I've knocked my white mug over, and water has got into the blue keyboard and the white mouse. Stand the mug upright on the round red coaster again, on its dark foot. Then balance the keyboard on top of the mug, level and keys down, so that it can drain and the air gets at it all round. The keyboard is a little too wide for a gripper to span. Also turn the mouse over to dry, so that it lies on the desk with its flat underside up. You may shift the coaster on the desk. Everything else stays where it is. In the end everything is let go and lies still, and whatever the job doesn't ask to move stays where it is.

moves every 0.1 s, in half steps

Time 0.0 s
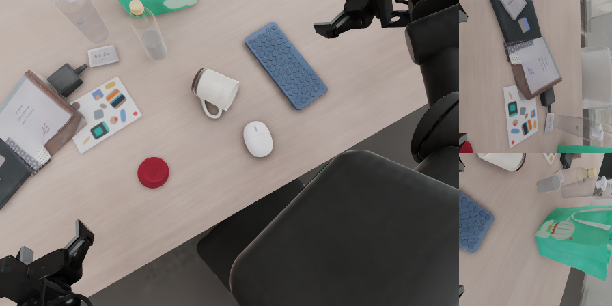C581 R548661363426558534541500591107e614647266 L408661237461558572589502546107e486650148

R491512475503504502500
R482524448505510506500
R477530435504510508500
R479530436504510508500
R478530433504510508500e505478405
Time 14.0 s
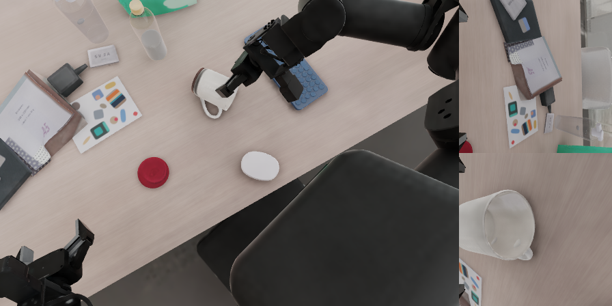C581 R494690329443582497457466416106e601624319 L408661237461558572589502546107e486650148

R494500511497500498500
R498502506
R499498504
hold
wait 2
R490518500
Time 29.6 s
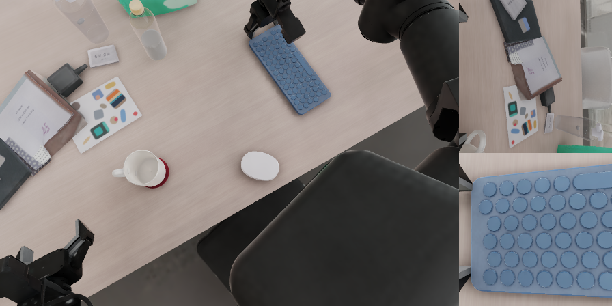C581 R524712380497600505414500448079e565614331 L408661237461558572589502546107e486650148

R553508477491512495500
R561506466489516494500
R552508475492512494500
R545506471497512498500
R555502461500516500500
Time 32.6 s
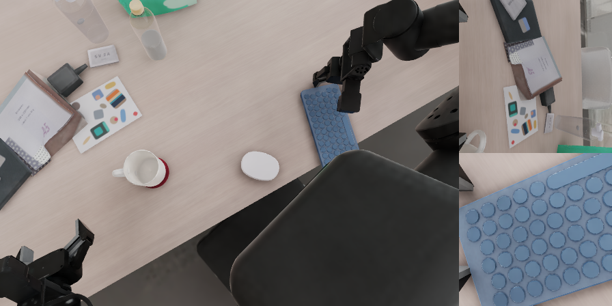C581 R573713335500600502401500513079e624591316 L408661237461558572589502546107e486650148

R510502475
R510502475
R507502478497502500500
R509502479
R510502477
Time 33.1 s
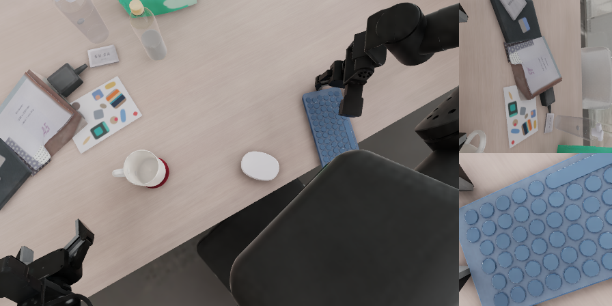C581 R574713332499600501401499515079e625589316 L408661237461558572589502546107e486650148

R506502482
R504502485
R501500488
R501500488
R503502490
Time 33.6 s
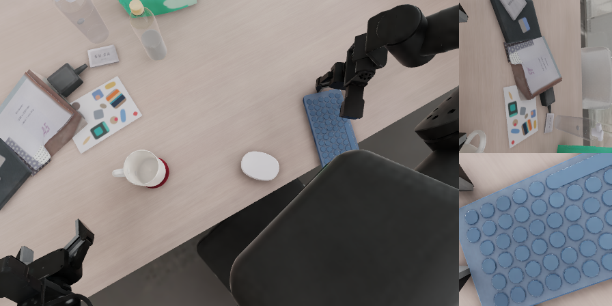C581 R574713331500600501401499515079e625589316 L408661237461558572589502546107e486650148

R502502494
hold
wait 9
R501496506
R502492514
R500456526506504515500
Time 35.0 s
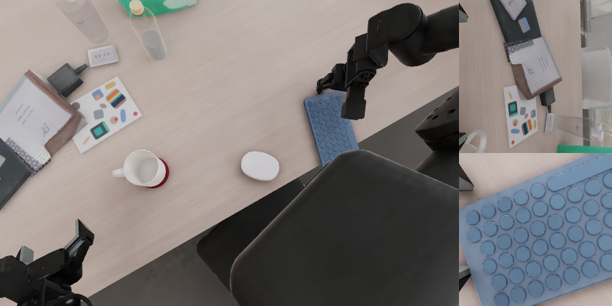C581 R575711330497600498401497515079e625587316 L408661237461558572589502546107e486650148

R497422530512506530500
R509426512513504533495
R516446489513504533495
R526466467511506531493
R529480452508504532495
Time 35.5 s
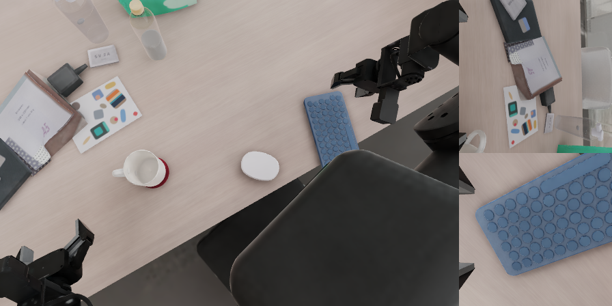C581 R577698325466594508408465517073e626567312 L408661237461558572589502546107e486650148

R531490443508504532493
R531494443510506530495
R522498464507504518500e496500505
R521498466507502518495e497508508
R520494455511502529500
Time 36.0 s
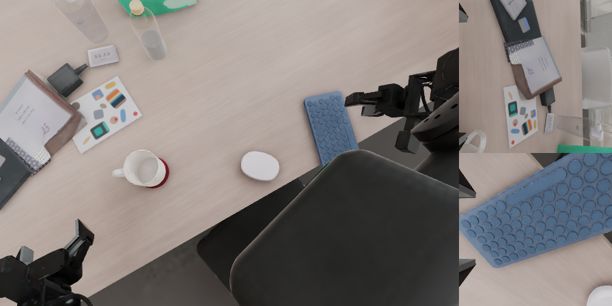C581 R582696312444581515420442517066e627566311 L408661237461558572589502546107e486650148

R521500463505502516500
R524500465505502516495
R520492460511502531500
R522502464507502518500
R522502464507502518495
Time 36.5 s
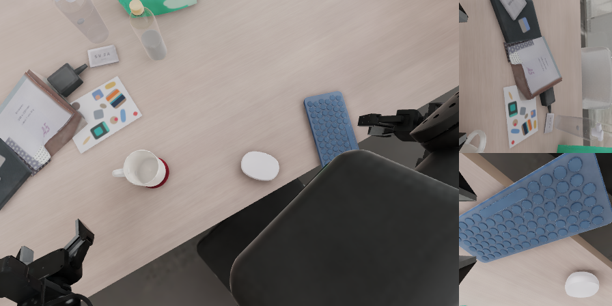C581 R587695300429568520434427516060e629575311 L408661237461558572589502546107e486650148

R520494457510502530500
R522502464505502516500
R520504467508502519500
R520500457511502531500
R527516448508502532493
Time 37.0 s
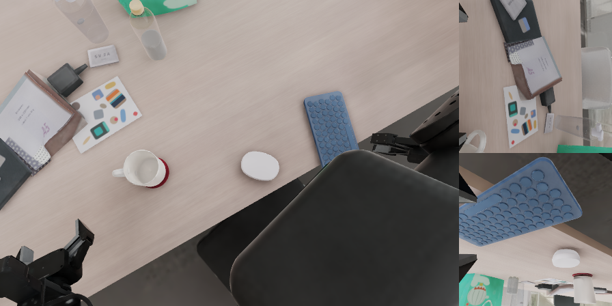C581 R592694288416547526455412514056e631591308 L408661237461558572589502546107e486650148

R524524458511502531493
R515538474513502533493
R510546487511500529500
R504538498510498520500
R506530505507500513500
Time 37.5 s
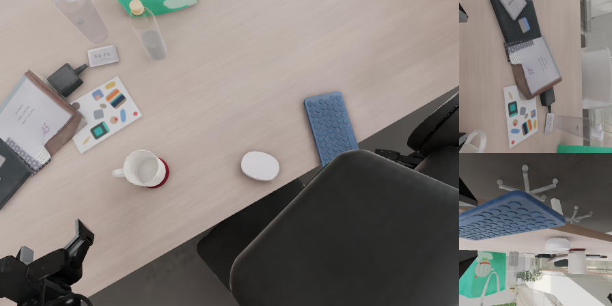C581 R595702281407523530479403509048e632612298 L408661237461558572589502546107e486650148

R507526508506502512500
R504524511507502510500
R506520512510502507500
R505514514508502506500
R503512512506502505500
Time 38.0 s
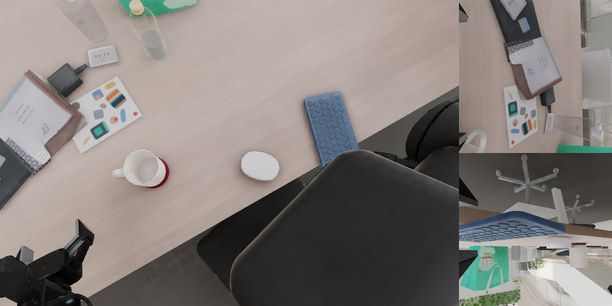C581 R596707281406515531486401508048e636617286 L408661237461558572589502546107e486650148

R501510511506500505500
R501510511506500505500
R502510514506502505500
R502508514506502505500
R502504514506500502500
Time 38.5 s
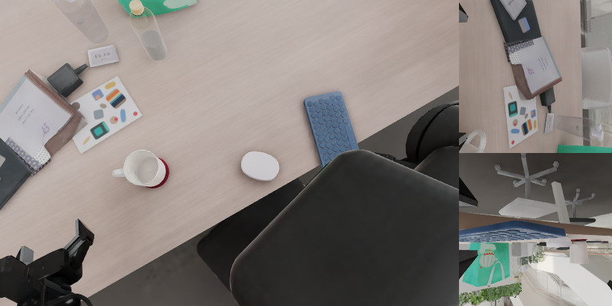C581 R596710281406511532491401507048e637620279 L408661237461558572589502546107e486650148

R502502514
R501500511
R500500510
R500500510
R500500510
R498500509
R498500506
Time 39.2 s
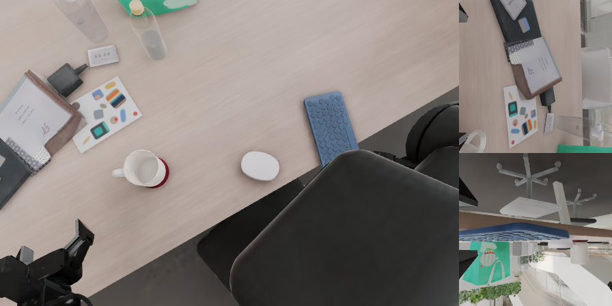C581 R596710282406511532491401505048e636620278 L408661237461558572589502546107e486650148

hold
hold
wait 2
R477498497505502514492
R454498497509502527492
R458500506508508516494
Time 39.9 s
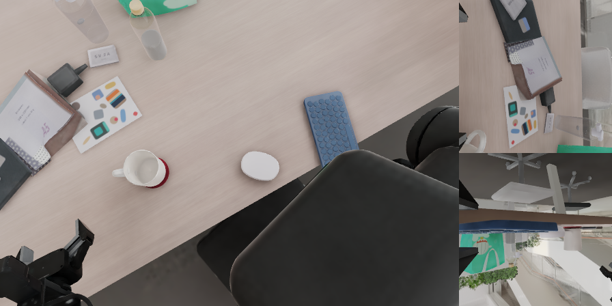C581 R589710280405499531502400502042e636625268 L408661237461558572589502546107e486650148

R472502516506510502500
R473498502
R478498496e502498484
R490500497498500499460e502498484
R497498500500502500460
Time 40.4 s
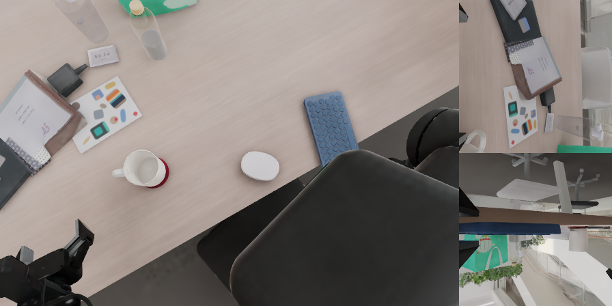C581 R585710281406498533502400500019e636625263 L408661237461558572589502546107e486650148

R500498500500500500473
R498500499499500502491
R498500499499500502491
R498500499500500500491
R498470499
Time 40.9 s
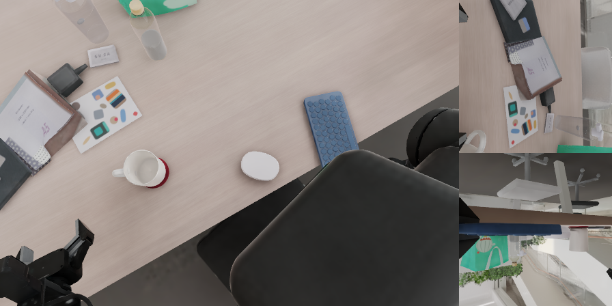C581 R584709281406498533502400500010e636624263 L408661237461558572589502546107e486650148

R498442499
R483420499
R462414501
R473442499
R493478500e506484495
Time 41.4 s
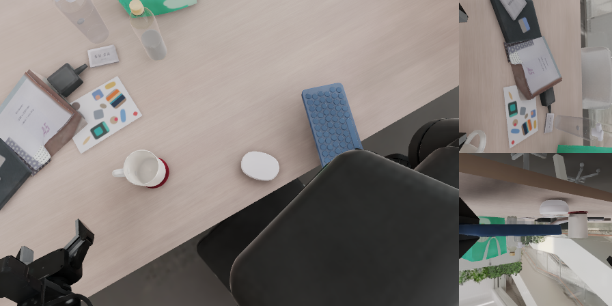C581 R579694281406498533502400501010e643610266 L408661237461558572589502546107e486650148

Re502498491
hold
hold
hold
R469478501485500506491
R438458502469498511491
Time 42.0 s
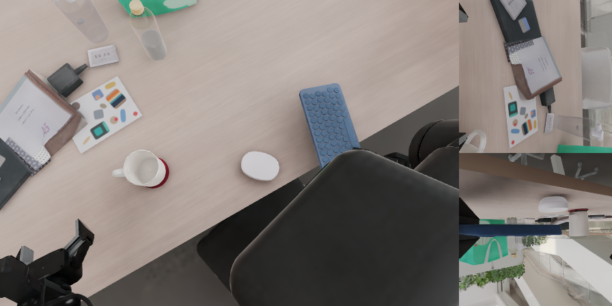C581 R578693282406499534503400505010e644609266 L408661237461558572589502546107e486650148

R424444504463498515491
R428446502465498513491
R430446499465498513491
R433448499463498515491
R437448497463496515491
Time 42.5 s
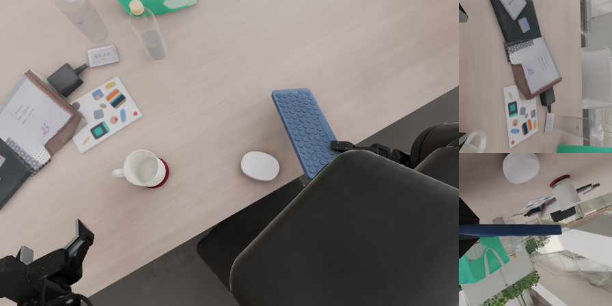C581 R558679283406500534515410541010e644602276 L408661237461558572589502546107e486650148

R440448496465496513491
R442450496465496513491e497490520
R444450495465496513491e498494516
R447452497466498514491
R446452494465498516491
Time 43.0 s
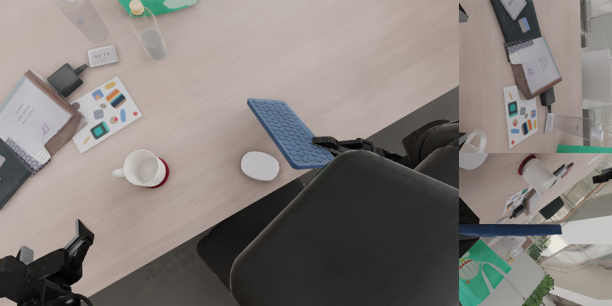C581 R544668282405500533523431568010e643600282 L408661237461558572589502546106e486650148

R450454492463496515491
R452454491465496513491
R453456492465496513491
R455456490463496515491
R455460490463496515491
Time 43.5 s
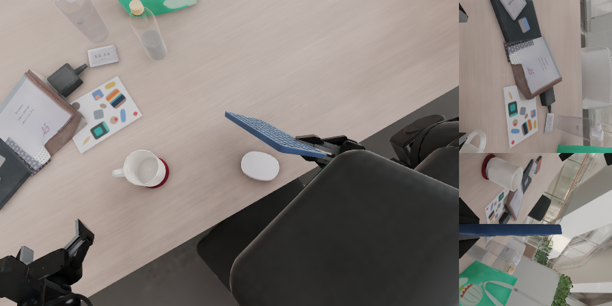C581 R533658281405501531528461588010e642602286 L408661237461558572589502546106e486650148

R456462489465496513491
R457462490465496513491
R457462490463496515491
R457466490465496516491
R457468490465496516491
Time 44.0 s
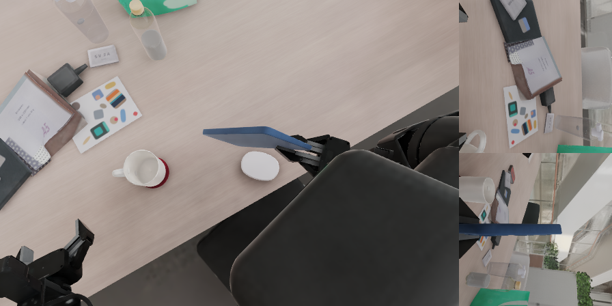C581 R522652279404502528528495596010e640607285 L408661237461558572589502546106e486650148

R458470493463496515491
R458470493463496515491
R456474491465496516491
R456476491466498514491e493538467
R456482491465498513491
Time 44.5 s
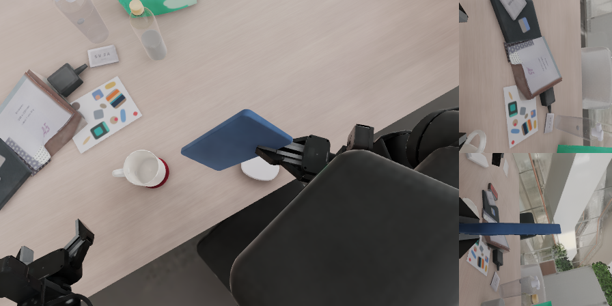C581 R512649277403503525525530592010e638616279 L408661237461558572589502546106e486650148

R455482493463496515491
R452488493463496515491
R452488493466496514491
R451492495466496514491
R447496497465498513491
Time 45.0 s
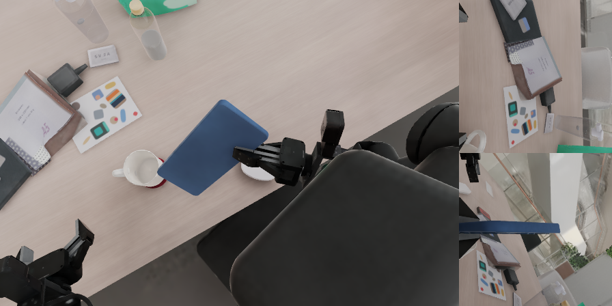C581 R500650276403502522519562576010e633627273 L408661237461558572589502546106e486650148

R444504497465498513491
R444508497465496513491
R442514501465496513491
R439516501467498513491e453552466
R436522501467498513491e448552465
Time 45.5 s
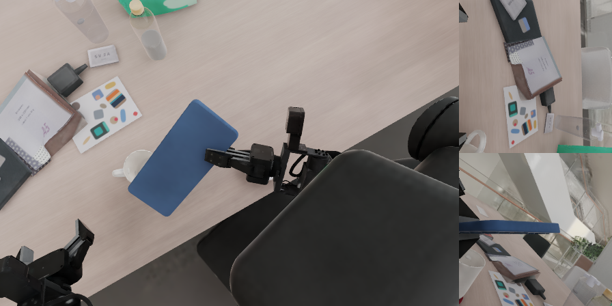C581 R485656275402502519511586550010e623640267 L408661237461558572589502546106e486650148

R436524504466498512491
R459512504481498508491
R459512504484498508491
R446526504475498509491
R451522505478498509491
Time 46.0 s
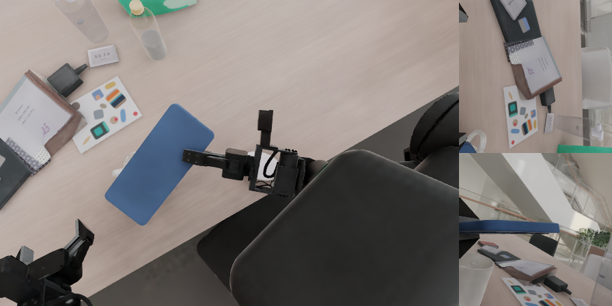C581 R473665276401501517506596529010e612648263 L408661237461558572589502546106e486650148

R451522505478498509491
R445530506475498509491
R447530507478500509491
R471512505491500505491
R485514503494500505491
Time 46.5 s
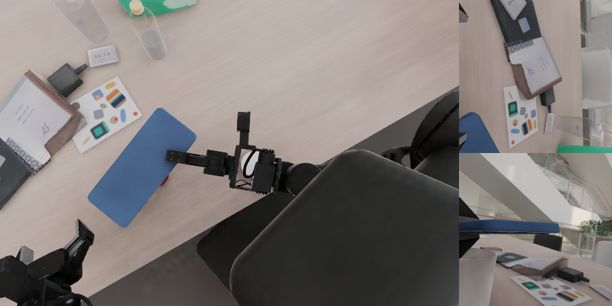C581 R463673276401500516502599512010e601654261 L408661237461558572589502546106e486650148

R489522501491500505491
R489524501492500504491
R489516504495500504491
R492512504496500505491
R492506504
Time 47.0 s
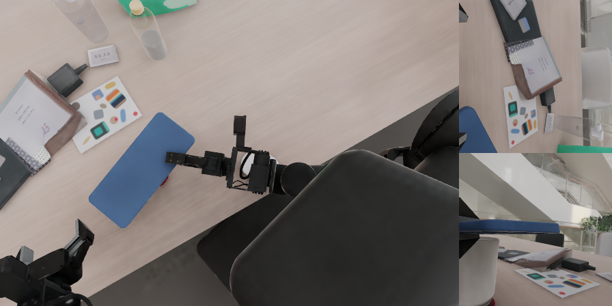C581 R462679276401501515501600506010e599655261 L408661237461558572589502546106e486650148

R493504502498500503491
R495500504
R495502504498500503491
R495504504
R495506504498500503491e492502514
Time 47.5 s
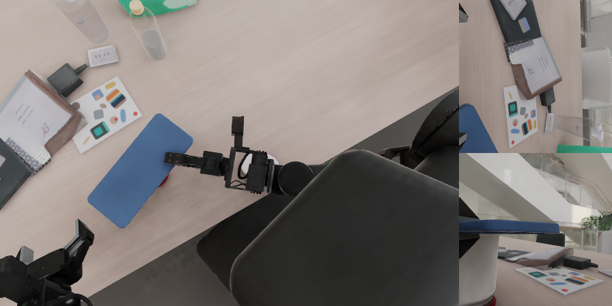C581 R461681276401500515500600504010e597655261 L408661237461558572589502546106e486650148

R498508503e495502516
R499504502
hold
hold
hold
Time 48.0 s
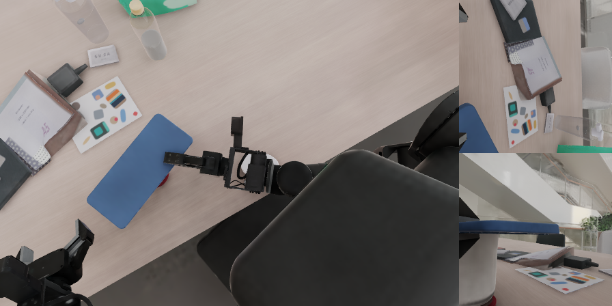C581 R460682276401499515499600502010e597656263 L408661237461558572589502546106e486650148

R500502503500500500535
R500502503500500500535
R500500500500500500528
R500500500500500500510
hold
